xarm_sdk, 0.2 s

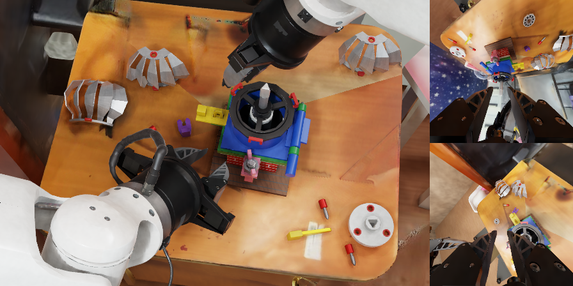R 467 -20 247, -6 50 -86, 65 -64 -41, 23. L 365 17 230, 62 -44 -65, 57 82 -1, 29. Camera 95 19 924, 39 -1 -92, -2 -100 0
right.set_servo_cartesian([466.5, -20.2, 246.8, -154.4, -16.5, 37.5])
right.set_gripper_position(236)
left.set_servo_cartesian([364.9, 16.5, 229.9, -179.5, 49.6, 145.3])
left.set_gripper_position(299)

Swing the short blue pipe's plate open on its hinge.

right.set_servo_cartesian([472.2, -17.5, 241.4, -157.7, -16.3, 41.3])
right.set_gripper_position(230)
left.set_servo_cartesian([364.6, 16.5, 229.7, -179.5, 49.7, 145.3])
left.set_gripper_position(310)
